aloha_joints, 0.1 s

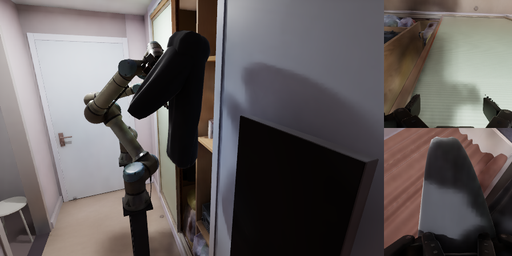R joints 50 -128 87 -102 -139 -15, 136 -506 1732, -9 -91 -41, 73 22 -65, 47. L joints 73 -126 112 -103 -83 -15, 370 363 1417, 46 -1 -89, -1 100 -1, 87. Camera -60 -1345 1765, 35 89 -29, 93 -36 0
[1.281, -2.207, 1.949, -1.791, -1.452, -0.260, 1.00, 0.866, -2.229, 1.515, -1.781, -2.426, -0.257, 0.54]

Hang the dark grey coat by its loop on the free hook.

[1.281, -2.207, 1.949, -1.791, -1.452, -0.260, 1.00, 0.778, -2.236, 1.553, -1.899, -2.379, -0.365, 0.09]
